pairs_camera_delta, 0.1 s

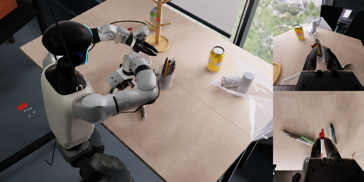R -53 -20 1295, -21 57 80, -64 -70 33, 9. L 78 -160 1299, 90 44 4, -30 68 -67, 17. Camera 1069, 0 -64 -77

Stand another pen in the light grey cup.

R: position x=+6 y=-10 z=-14 rotation rx=+0.9 ry=+0.3 rz=+8.3 grip=-9 | L: position x=-30 y=-8 z=+5 rotation rx=+1.9 ry=+0.4 rz=+2.8 grip=-1
